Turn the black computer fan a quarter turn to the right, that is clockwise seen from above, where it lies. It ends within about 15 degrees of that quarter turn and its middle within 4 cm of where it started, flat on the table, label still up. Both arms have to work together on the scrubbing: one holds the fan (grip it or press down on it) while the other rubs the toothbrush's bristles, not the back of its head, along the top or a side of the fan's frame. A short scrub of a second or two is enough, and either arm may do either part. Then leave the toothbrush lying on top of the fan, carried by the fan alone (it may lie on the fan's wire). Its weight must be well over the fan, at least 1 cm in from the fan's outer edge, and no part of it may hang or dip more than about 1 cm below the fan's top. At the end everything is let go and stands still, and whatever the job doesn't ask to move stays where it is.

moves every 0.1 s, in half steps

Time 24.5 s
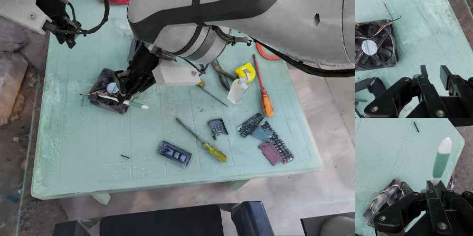C565 R474644330449580469434440454011e577532275 L432640372500600499411501545028e381532272

R494514523527492499490 L449440530
R490516530531490500490 L449438530
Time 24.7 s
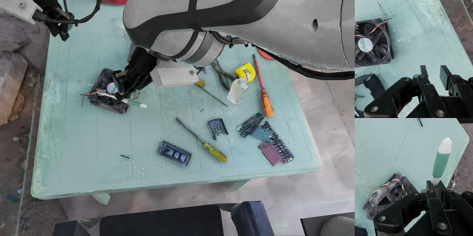C565 R473644331449581472435442451011e577532274 L430637373500600499411501545028e381532271

R489520536533490500490 L448436532
R480526546537488499490 L459452524
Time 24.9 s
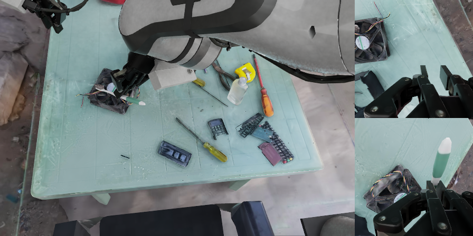C565 R471644334449583479436447444011e576533273 L426631376500600499411501545028e380532271

R475532558544486499490 L474472514
R466536568548486498490 L484490504
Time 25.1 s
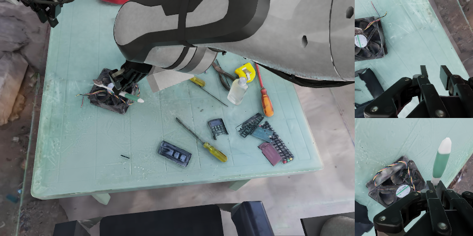C565 R469645338449585487438454437011e574534273 L424629378500600499411501545028e380531271

R463538573552484497490 L490498499
R463538571552484497490 L492500498
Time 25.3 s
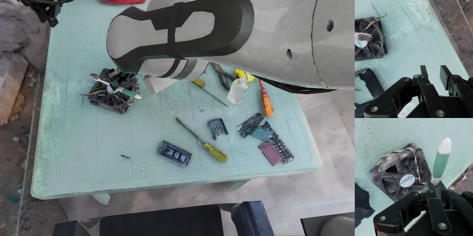C565 R467647343450586497440462430011e572536273 L424629378500600499411501545028e380531271

R465538572552484497490 L492500498
R469550564550484496490 L492500498
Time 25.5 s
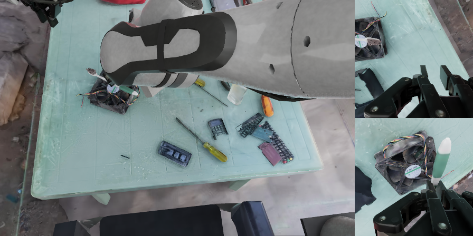C565 R465648346450586504441469425011e570538272 L424629377500600499411501545028e380531271

R475556558546486497490 L492500498
R481558549540488498490 L492500498
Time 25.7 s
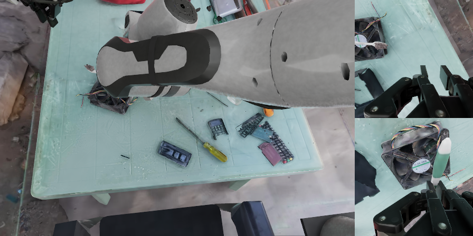C565 R463652351450585515444481419011e566541273 L424629378500600499411501545028e380531271

R487556536535488499490 L492500498
R492550525531490500490 L494500499
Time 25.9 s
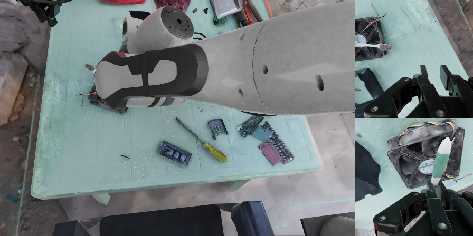C565 R462656353450584522446489417011e564544273 L424629378500600499411501545028e380531271

R496542517527492501490 L497500497
R498536514523492500490
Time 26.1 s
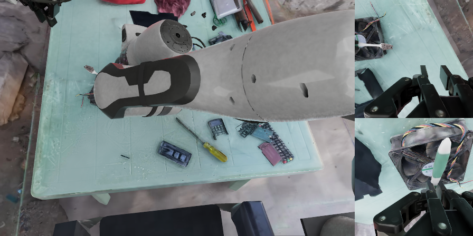C565 R461658354450582527447495415011e563547274 L424629378500600499411501545028e380531271

R501530513516494500490
R501528511511496499490
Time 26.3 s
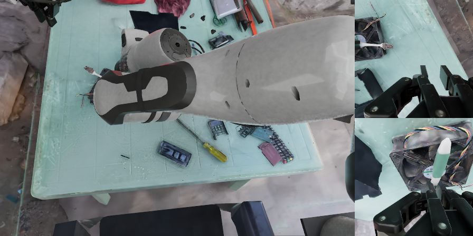C565 R461660354449581529448498415011e562548274 L423629378500600499411500545028e380531270

R502528509506496500490
R502524509
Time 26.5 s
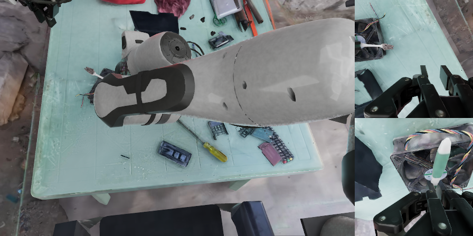C565 R461661354449581530448500414011e562549275 L423629377500600499411500545028e380531270

R502522509
R502522509
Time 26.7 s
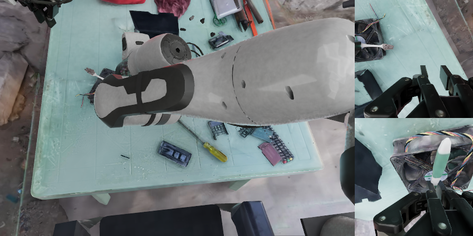C565 R462662354449581530449500414011e562549275 L423629377499600499411500545028e380531270

R502518509
R500516508
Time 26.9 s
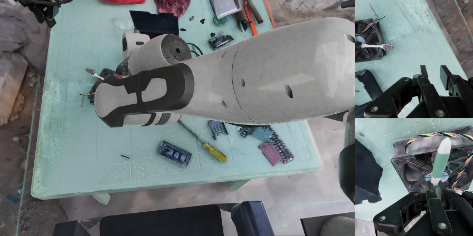C565 R462662354449581530449500414011e562549276 L423629377499600499411500545028e380531270

R500514506
R500512506
R500512506
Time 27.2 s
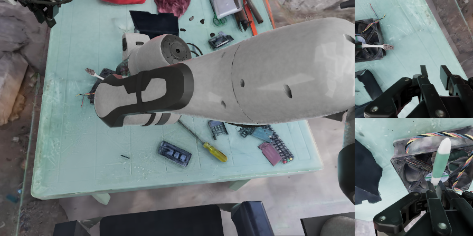C565 R461663354449581530449500414011e562550276 L423629377499600499411500545028e380531270

R500512506
R500512506
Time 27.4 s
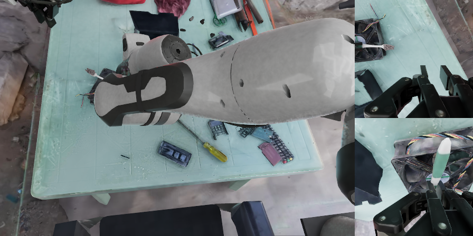C565 R462663354449581530449500414011e562550276 L423629377499600499411500545028e380531270

R501508504
R500504502
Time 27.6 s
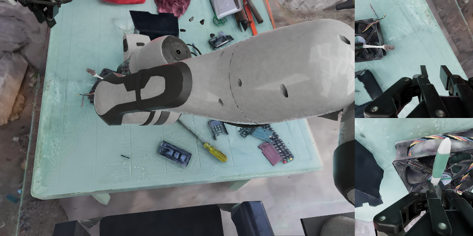C565 R462664355449581530449500414011e561551277 L423629377499600499411500545028e380531270

hold
hold
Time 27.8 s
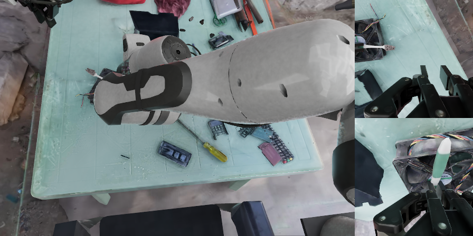C565 R462664355449580530449500414011e561551277 L423629377499600499411500545028e380531270

hold
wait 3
R500500498500500500518
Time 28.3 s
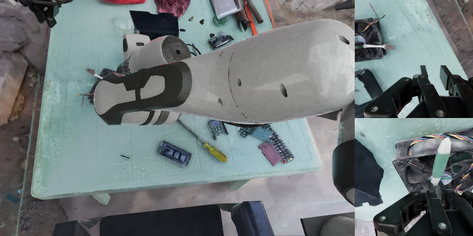C565 R462664355449580530449500414011e561551277 L423629377500600499411500545028e380531270

R500500498500500500518
R500498498500500500518
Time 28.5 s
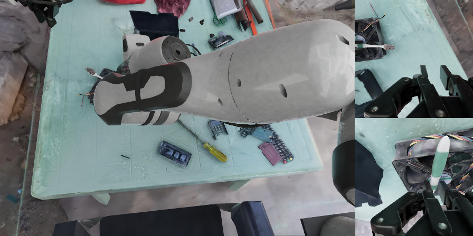C565 R461664355449580530449500414024e561551277 L423629377500600499411500545028e380531270

R502494500500500500509
R505472497
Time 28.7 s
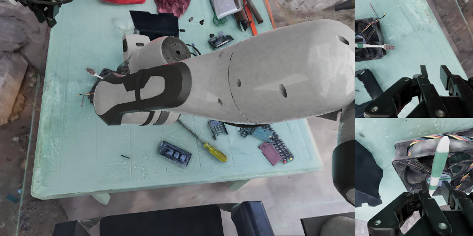C565 R461664355449580530449500414029e561551277 L423629377500600499410500545028e380531270

R509450496
R522410487
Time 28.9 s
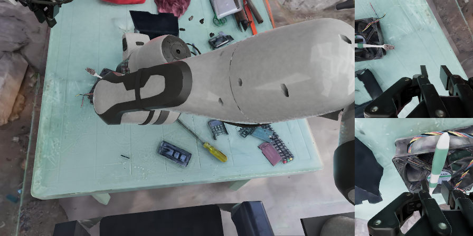C565 R461662356448580531449501414029e562550276 L423629377500600499410500545028e380531270

R539378477
R557358461
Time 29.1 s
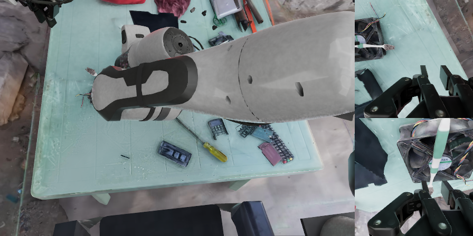C565 R461654356447578533450502414029e564546274 L423629377500600499410500545028e380531270

R575352449493500496500
R570392452491502496500
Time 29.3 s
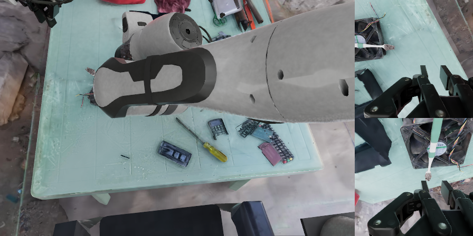C565 R463643355447578533450503413029e568539270 L423629377500600499410500545028e380531270

R560438458489502495500
R548478467489502493500
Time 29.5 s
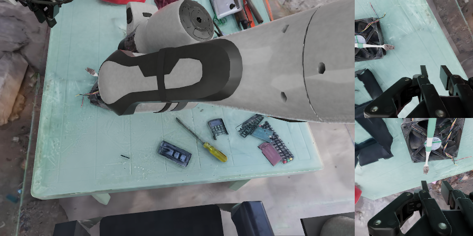C565 R466637352447578532450502413029e571534267 L423629377500600499410500545028e380531270

R537502476491502494500
R529506483493502494500
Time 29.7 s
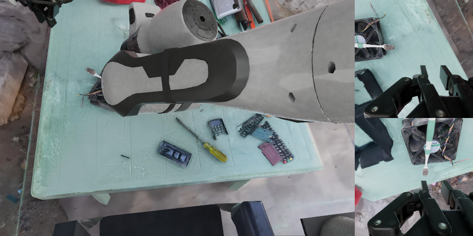C565 R468638352447579532450501413029e572533267 L423629377500600499410500545028e380531270

R522502485493502496500
R518496488495502497500
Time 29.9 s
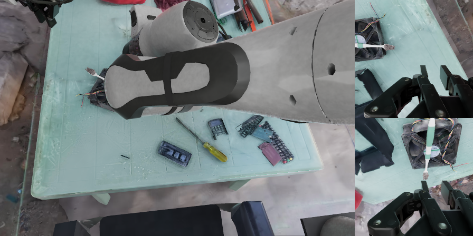C565 R469639351449580531449501414029e572532266 L423629377500600499410500545028e380531270

R511490490
R506490493
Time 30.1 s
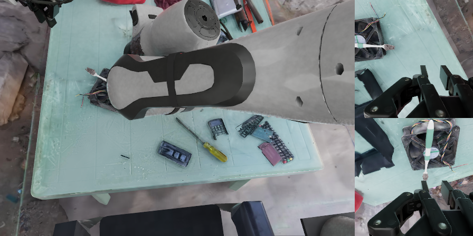C565 R470638350449581531449500414029e573531265 L423629377500600499410500545028e380531270

R501494496
hold
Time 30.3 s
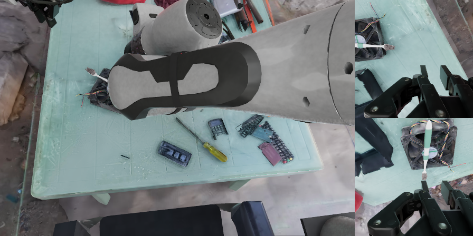C565 R470637350449581530449500414029e574531265 L423629377500600499410500545028e380531270

R500502502
R497504503
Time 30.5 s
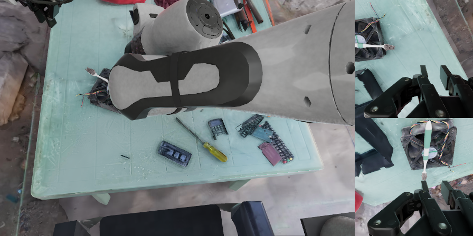C565 R471637349449581530449500414029e574531265 L423629377500600499410500545028e380531270

R497504503
R497502503
R497502503
R497502503
R497502503
R497502503
R497502503
R497502503
R497502503
R497502503
R497502503
R497500505
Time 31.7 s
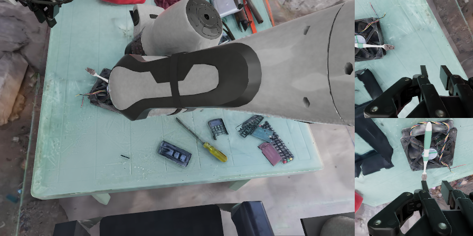C565 R471638349449581530449500414029e574531265 L423629377500600499410500545028e380531270

R495500505
R495498505
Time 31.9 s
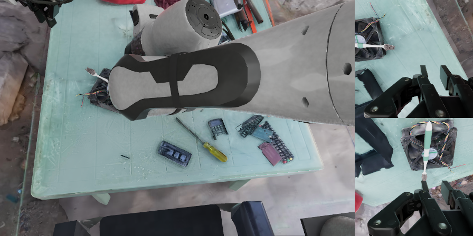C565 R470638350449581530449500414029e574531265 L423629377500600499410500545028e380531270

R497498503
hold
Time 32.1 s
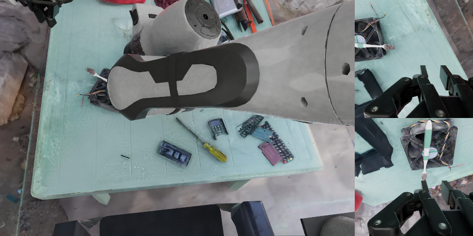C565 R470638350449581530449500414029e573531265 L423629377500600499410500545028e380531270

hold
hold
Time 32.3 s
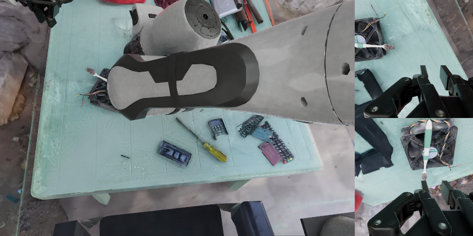C565 R470638350449581530449500414029e573531265 L423629377500600499410500545028e380531270

hold
hold
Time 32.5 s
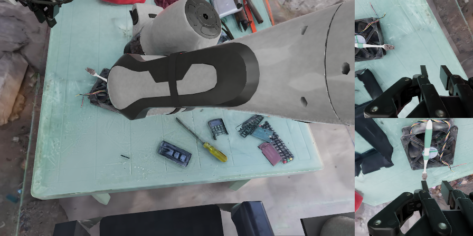C565 R470638350449581530449500414029e573531265 L423629377500600499410500545028e380531270

hold
hold
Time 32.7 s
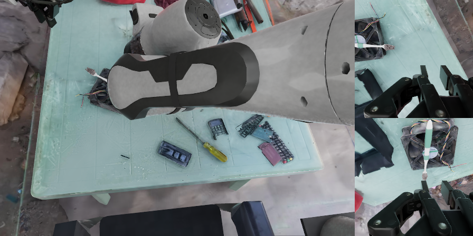C565 R470638350449581530449500414029e573531265 L423629377500600499410500545028e380531270

hold
hold
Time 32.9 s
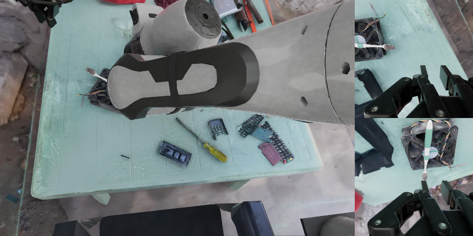C565 R470638350449581530449500414029e573531265 L423629377500600499410500545028e380531270

hold
hold
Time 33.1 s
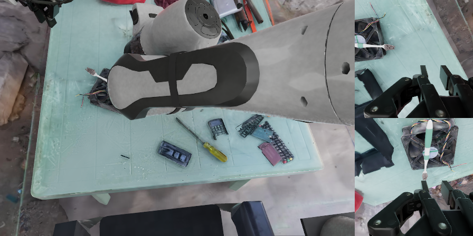C565 R470638350449581530449500414029e573531265 L423629377500600499410500545028e380531270

hold
hold
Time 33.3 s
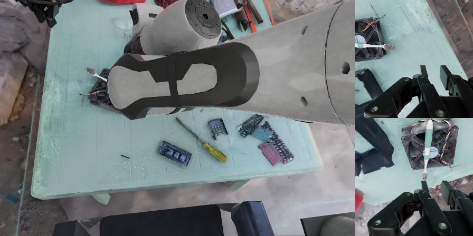C565 R470638350449581530449500414029e573531265 L423629377500600499410500545028e380531270

done
